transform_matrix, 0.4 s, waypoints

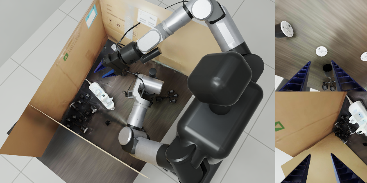R 520 91 304, 53 67 -52, -56 -18 -81, 53. L 284 3 57, 1 2 -100, 57 -82 -1, 53. Camera 130 318 1344, 17 -24 -96, -81 -59 0
right matrix: 0.639 -0.559 0.528 0.520 -0.718 -0.185 0.672 0.091 -0.278 -0.808 -0.519 0.304; gripper: 0.053
left matrix: 0.825 0.566 0.009 0.284 0.565 -0.824 0.021 0.003 0.020 -0.012 -1.000 0.057; gripper: 0.053

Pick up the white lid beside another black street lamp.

right matrix: 0.639 -0.560 0.527 0.520 -0.718 -0.188 0.670 0.091 -0.276 -0.807 -0.523 0.303
left matrix: 0.822 0.569 0.024 0.284 0.568 -0.823 0.020 0.002 0.031 -0.003 -1.000 0.011; gripper: 0.054
